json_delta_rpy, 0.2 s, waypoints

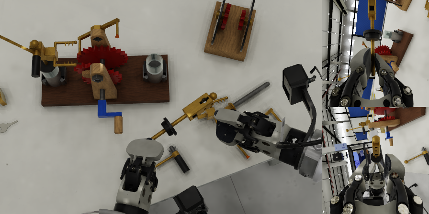R 386 -113 191, 68 69 -26, -18 -19 -96, 30. L 385 16 166, 86 -51 -7, -18 -17 -97, 7. Camera 204 50 925, 30 -9 -95, -29 -96 0

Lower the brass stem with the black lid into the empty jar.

{"right": {"position": {"x": 13.7, "y": 10.3, "z": -5.4}, "rotation": {"roll": -0.1, "pitch": -0.1, "yaw": 0.1}}, "left": {"position": {"x": 0.0, "y": -0.1, "z": 0.8}, "rotation": {"roll": -0.1, "pitch": 0.3, "yaw": 0.0}, "grip": 0.00}}
